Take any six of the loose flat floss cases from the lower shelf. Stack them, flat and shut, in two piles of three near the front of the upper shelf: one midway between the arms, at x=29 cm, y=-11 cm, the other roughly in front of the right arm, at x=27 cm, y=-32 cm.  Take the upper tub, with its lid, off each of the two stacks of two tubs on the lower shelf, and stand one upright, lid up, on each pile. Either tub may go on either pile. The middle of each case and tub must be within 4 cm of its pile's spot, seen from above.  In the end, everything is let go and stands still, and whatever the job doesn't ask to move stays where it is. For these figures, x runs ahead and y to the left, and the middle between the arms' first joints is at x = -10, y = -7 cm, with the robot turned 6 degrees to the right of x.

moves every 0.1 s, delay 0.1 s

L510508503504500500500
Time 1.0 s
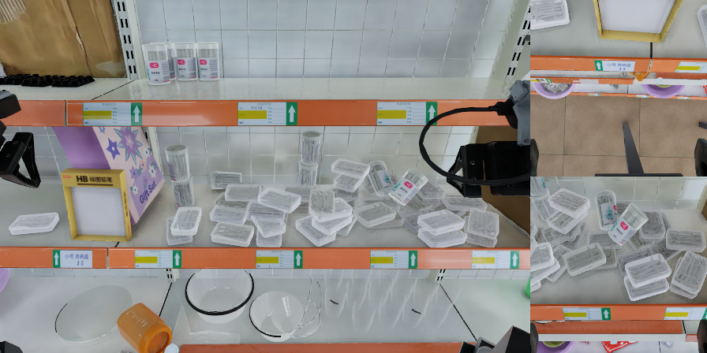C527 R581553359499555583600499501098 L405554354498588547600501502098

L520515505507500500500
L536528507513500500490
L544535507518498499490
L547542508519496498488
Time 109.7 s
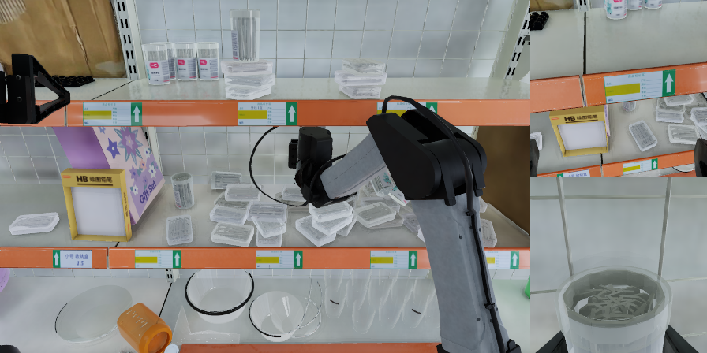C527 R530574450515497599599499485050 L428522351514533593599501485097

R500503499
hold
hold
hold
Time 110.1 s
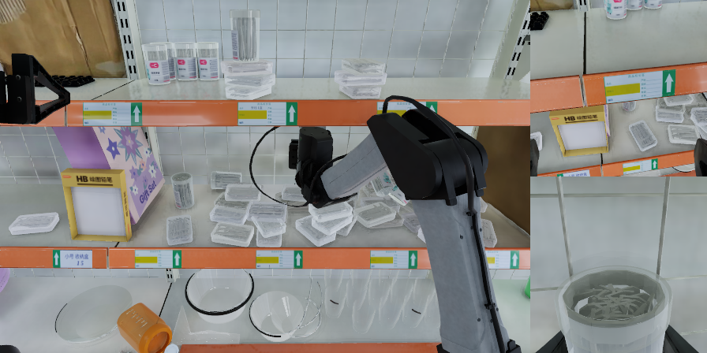C527 R530575450515498599599498485050 L428522351514533593599501485097

R499499485501499500490
R498498469
R495495447502497499490
R492491432503496499490
R494493424502496499490
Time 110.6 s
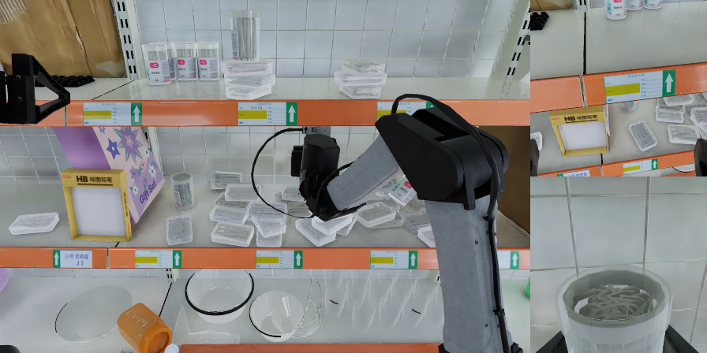C527 R530574437512496599599500488050 L428522351514533593599501485097

R497498422501497498490
R500503422500497498490
R501506422498497497490
R503503422497497497490
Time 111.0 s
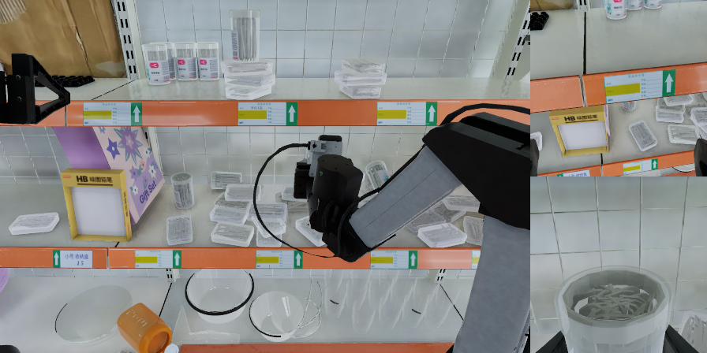C527 R528572409504493600600501496050 L428522351514533593599501485097

R504498422497497497490
R507487425497496498490
R509478428498496498490
R511460437500496500490
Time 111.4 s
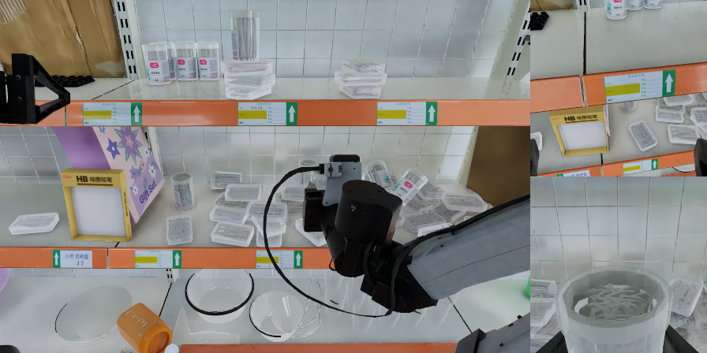C527 R527569381493496600600499507050 L428522351514533593599501485097

R512450444500496499490
R514437459500497499490
R514419470502498502490
R516411486502499503490
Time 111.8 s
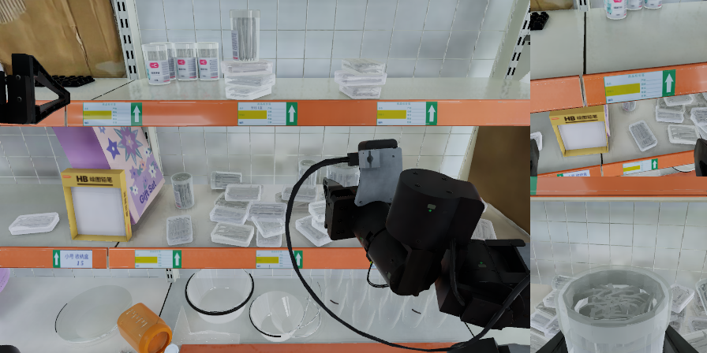C527 R530553362482497598598498518050 L428522351514533593599501485097

R514415496501499500490
R512417510
R508418521501500500490
R501427537500501499490
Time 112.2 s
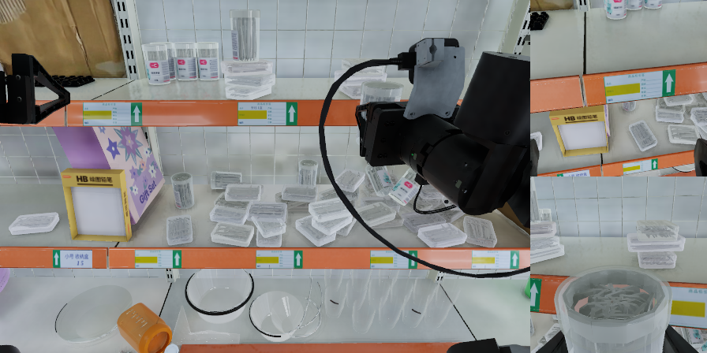C527 R539524361484496599599500516050 L428522351514533593599501485097

R495435548500499500490
R492449561500497500490
R490460569500495500490
R490477576499492499490
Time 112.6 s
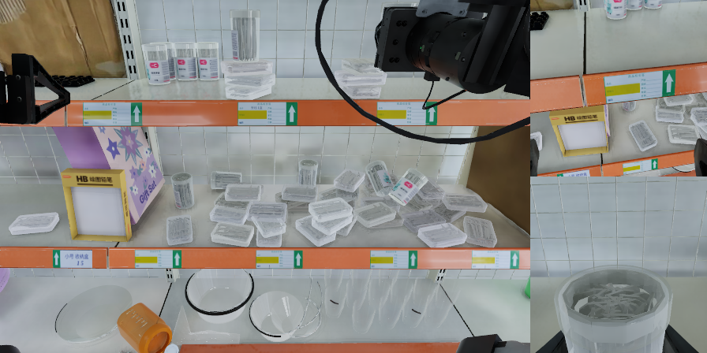C527 R545502377496494600600500504050 L428522351514533593599501485097

R490489581498491499490
R489502570498490500490
R486511559499490500490
R488510532500491501490
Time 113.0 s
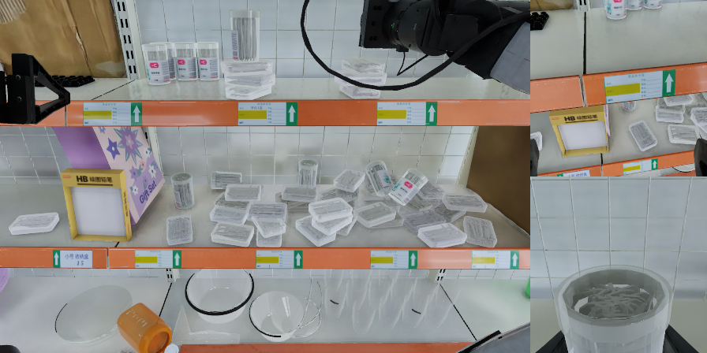C527 R546501402495498600600498505050 L428522351514533593599501485097

R491511516500493501490
R493515509499495500490
R496521508498497500490
R497517507
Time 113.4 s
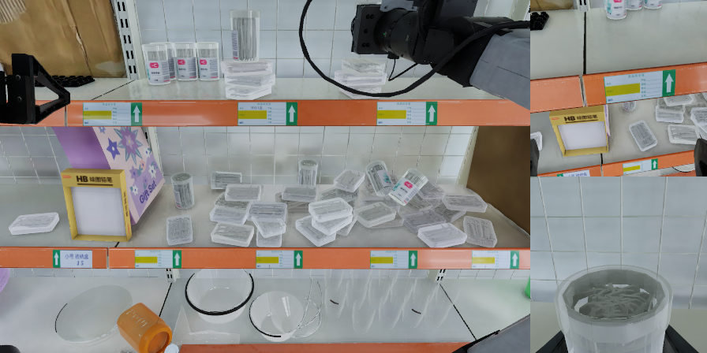C527 R544504407489496599599499511050 L428522351514533593599501485097

R499514505
R499509505498500500532
R499510505498500499532
R499505507497500499518
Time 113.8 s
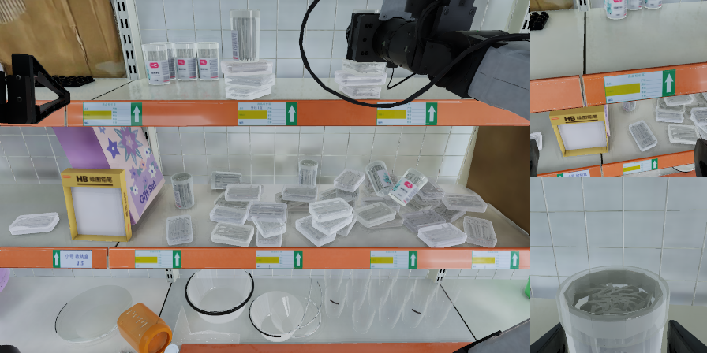C527 R544506407488495599599499512071 L428522351514533593599501485097

R499501507
R499499507
R499495507
R499498508
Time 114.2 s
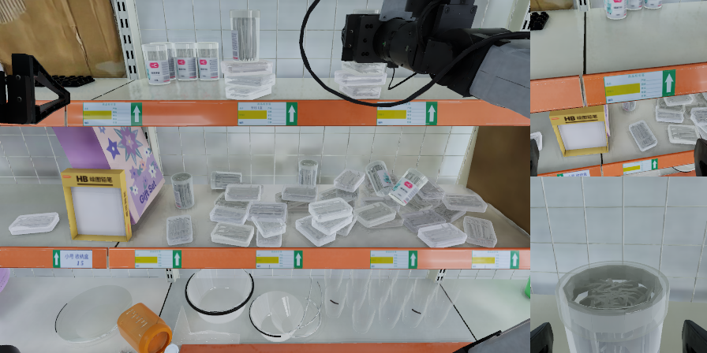C527 R544506406488496599599499512080 L428522351514533593599501485097

R498501508
R498501509
R499502507
R499502505
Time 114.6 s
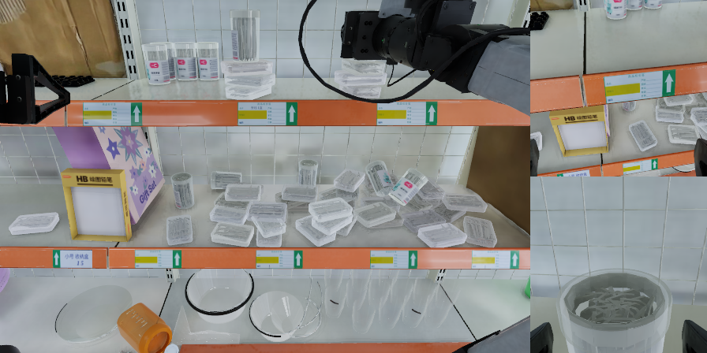C527 R543506407489497599599499511080 L428522351514533593599501485097

R500501502
hold
hold
hold
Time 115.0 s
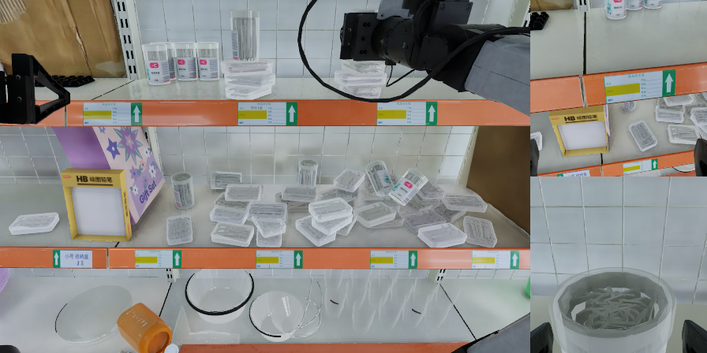C527 R543506408489498599599499511080 L428522351514533593599501485097

hold
R501499492
R502499483
R503497466
R505494451
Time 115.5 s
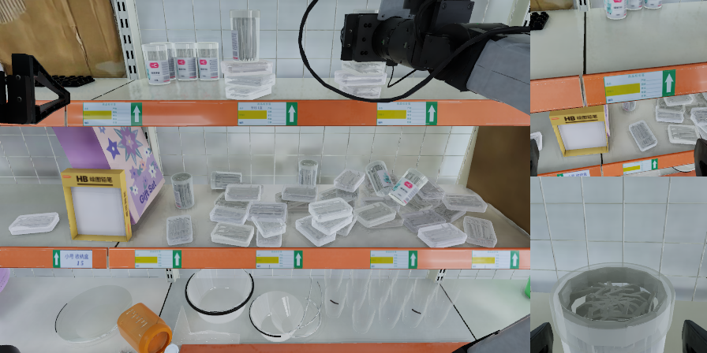C527 R544506407488499599599499512080 L428522351514533593599501485097

R500496437
R496499432
R484503437498504500500
R476505445497506499500
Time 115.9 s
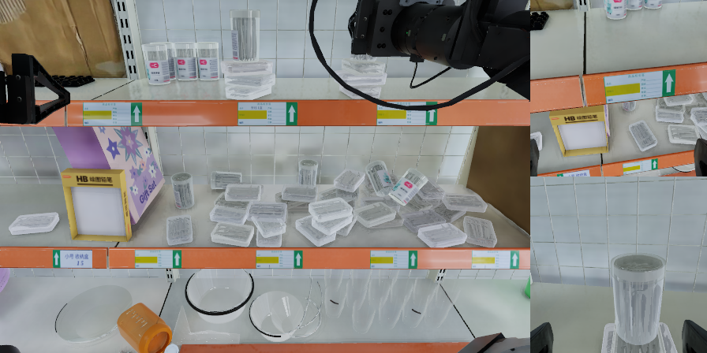C527 R540501384482496598598500518080 L428522351514533593599501485097

R467506459495510497500
R464505469495513496500
R472503481496515497500
R481504488497514497500
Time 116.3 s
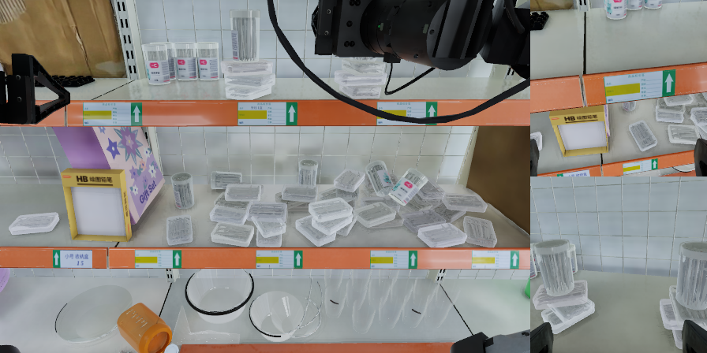C527 R523501369477499597597500523080 L428522351514533593599501485097

R496502494499512499500
R507498495500509501500
R511496497500506502500
R508497497500504502500
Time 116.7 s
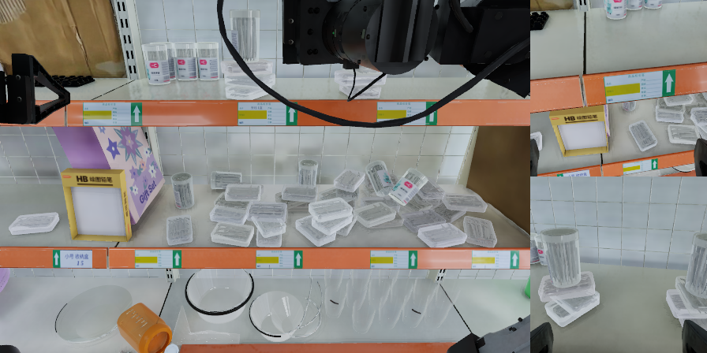C527 R518502367486502599599497515080 L428522351514533593599501485097

R505499497
R503501497
R502501498
R502501499
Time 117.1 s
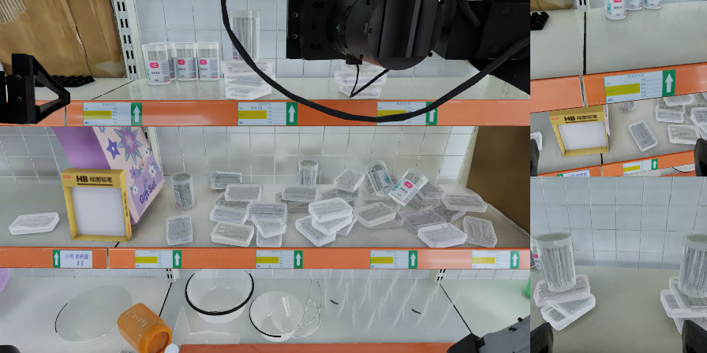C527 R519501367488501599599498512080 L428522351514533593599501485097

hold
hold
hold
hold
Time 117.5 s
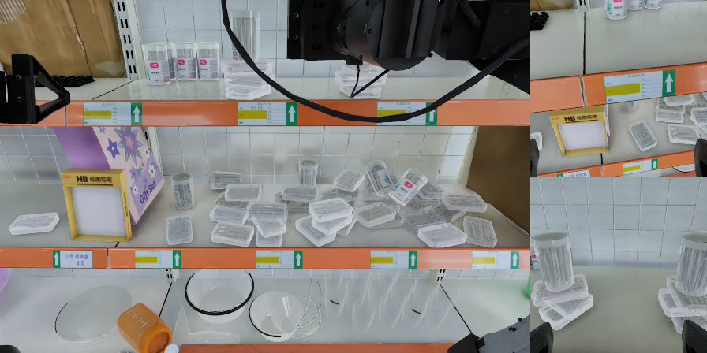C527 R519502367489502599599498511080 L428522351514533593599501485097

hold
hold
hold
hold
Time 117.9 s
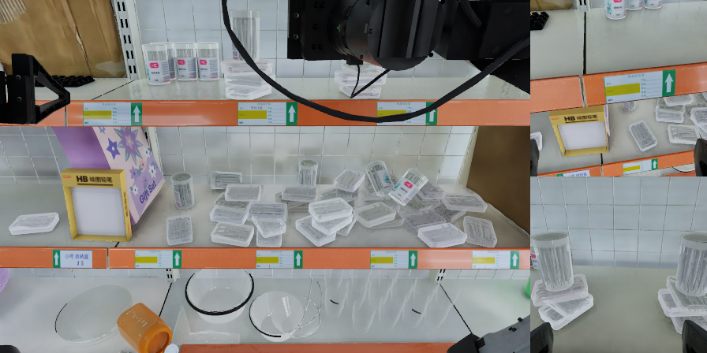C527 R519501367489501599599498511080 L428522351514533593599501485097

hold
R498501500
R498501500
hold
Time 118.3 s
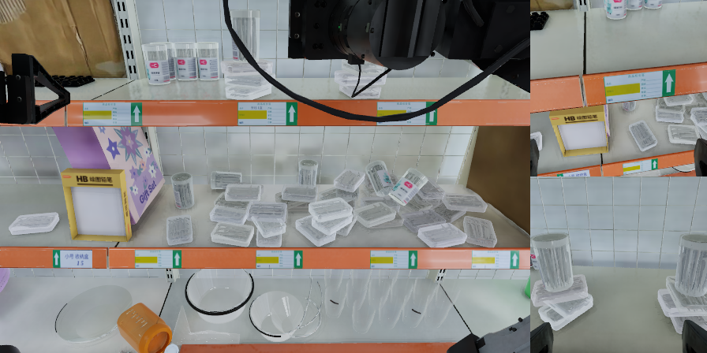C527 R519501367489501599599498511080 L428522351514533593599501485097

hold
hold
hold
hold
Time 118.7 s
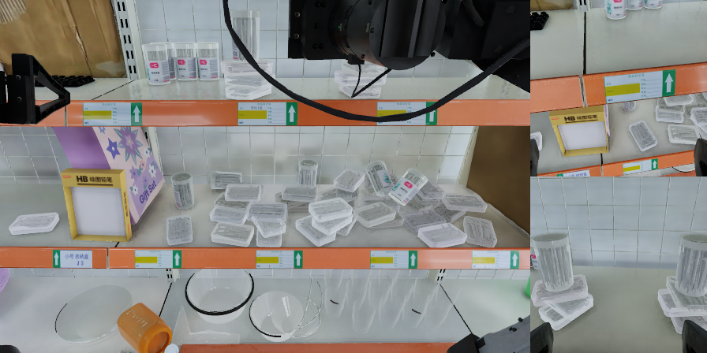C527 R519501367489501599599498511080 L428522351514533593599501485097

done
